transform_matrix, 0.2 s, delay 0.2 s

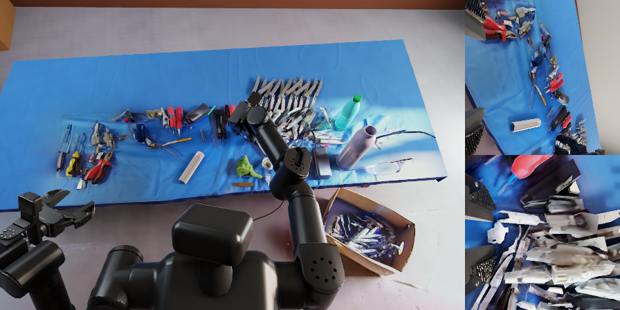R 625 -91 13, 19 -12 -97, -54 -84 -1, 33. L 271 438 253, 76 -31 -57, -38 -93 0, 82. Camera -39 -32 1178, 44 0 -90, 0 -100 0
right matrix: 0.820 -0.539 0.192 0.625 -0.526 -0.843 -0.115 -0.091 0.224 -0.007 -0.975 0.013; gripper: 0.033
left matrix: 0.526 -0.378 0.762 0.271 -0.216 -0.926 -0.310 0.438 0.822 -0.001 -0.569 0.253; gripper: 0.082

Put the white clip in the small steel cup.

right matrix: 0.817 -0.544 0.190 0.625 -0.530 -0.839 -0.122 -0.094 0.225 -0.001 -0.974 0.012; gripper: 0.015
